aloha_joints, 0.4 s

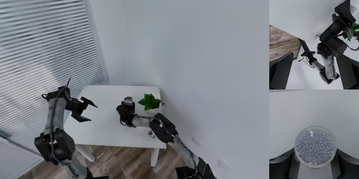R joints 48 144 103 19 60 21, 507 46 62, 96 -23 -19, -24 -97 -3, 53. L joints 15 106 107 -84 31 -39, 349 289 227, 24 -48 -85, 72 -49 48, 86. Camera -100 33 867, 70 -4 -71, -9 -100 -3
[0.253, 1.842, 1.872, -1.473, 0.546, -0.688, 0.99, 0.840, 2.508, 1.796, 0.324, 1.041, 0.368, 0.61]

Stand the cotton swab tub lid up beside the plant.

[0.255, 1.818, 1.877, -1.469, 0.526, -0.669, 1.00, 0.840, 2.494, 1.798, 0.315, 1.045, 0.366, 0.46]
